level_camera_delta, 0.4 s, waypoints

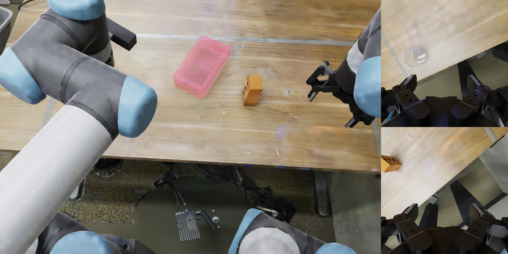R 311 594 321, -1 100 -5, 72 -3 -70, 85. L -191 618 379, -11 99 5, 85 12 -51, 85. Camera 896, 1 91 42, 100 -2 0

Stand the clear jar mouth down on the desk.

R500500500 L480580530521447516500
